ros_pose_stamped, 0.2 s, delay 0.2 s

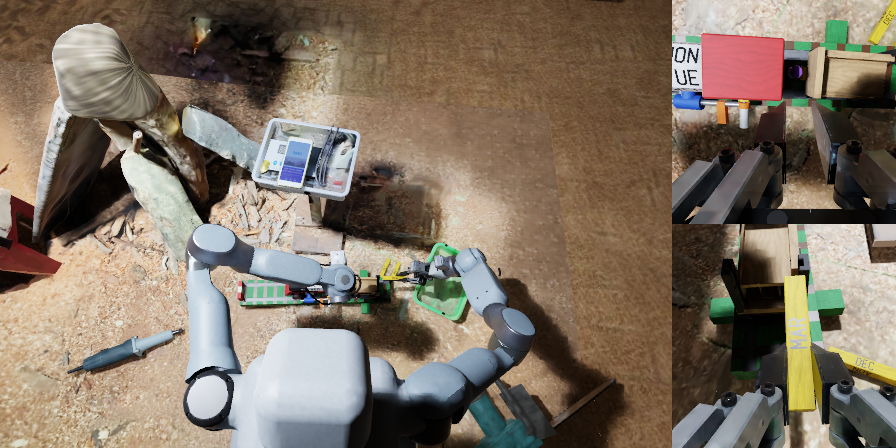R 427 -254 127, -3 74 -67, 100 2 -3, 15. L 375 -46 246, 24 -6 -97, 10 -99 8, 17. Camera 25 -30 1568, 40 1 -92, 3 -100 0
right_pose: {position: {x: 0.4267, y: -0.2539, z: 0.1273}, orientation: {x: -0.646, y: -0.648, z: -0.275, w: 0.296}}
right_gripper: {position: 0.0148}
left_pose: {position: {x: 0.3754, y: -0.0457, z: 0.2457}, orientation: {x: 0.991, y: 0.056, z: 0.119, w: 0.035}}
left_gripper: {position: 0.0171}

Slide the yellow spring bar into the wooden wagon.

right_pose: {position: {x: 0.4226, y: -0.2541, z: 0.1119}, orientation: {x: -0.639, y: -0.654, z: -0.272, w: 0.299}}
right_gripper: {position: 0.0000}
left_pose: {position: {x: 0.3823, y: -0.0682, z: 0.2050}, orientation: {x: 0.992, y: 0.041, z: 0.118, w: 0.007}}
left_gripper: {position: 0.0167}
